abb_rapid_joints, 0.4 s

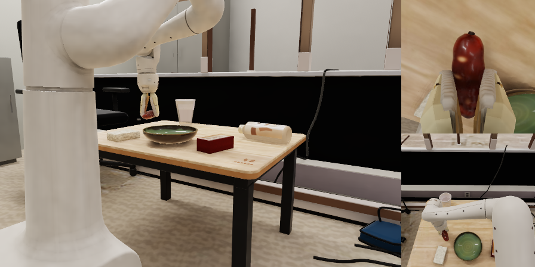R joints 7 49 68 87 -48 80 -124, 490 158 88, 0 0 -100, 45 -89 0, 42. Camera -415 -649 225, 84 51 -18, 52 -85 0
MoveAbsJ [7.3,48.8,68.1,87.4,-48.4,79.7,-123.8], vmax, fine, tool0;
g_MoveTo 42.1;

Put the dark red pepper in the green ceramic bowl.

MoveAbsJ [0.7,46.1,70.3,93.5,-47.4,77.5,-124.9], vmax, fine, tool0;
g_MoveTo 0.0;
